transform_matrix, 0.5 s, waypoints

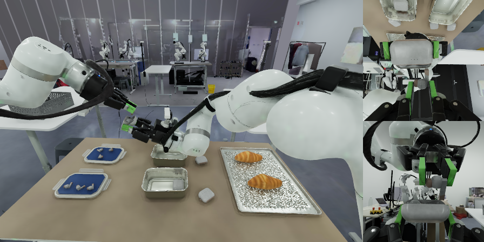R 461 172 297, -12 89 43, 99 14 0, 60. L 477 145 354, 10 -79 -61, 99 13 -1, 23. Camera -83 -43 575, 90 0 -44, 1 -100 1
right matrix: 0.060 0.991 -0.123 0.461 -0.430 0.137 0.892 0.172 0.901 0.000 0.434 0.297; gripper: 0.060
left matrix: -0.089 0.991 0.100 0.477 0.604 0.134 -0.785 0.145 -0.792 -0.009 -0.611 0.354; gripper: 0.023

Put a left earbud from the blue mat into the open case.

right matrix: 0.060 0.991 -0.123 0.461 -0.431 0.137 0.892 0.172 0.900 0.000 0.435 0.297; gripper: 0.020
left matrix: -0.092 0.991 0.102 0.476 0.606 0.137 -0.784 0.153 -0.791 -0.010 -0.612 0.343; gripper: 0.000
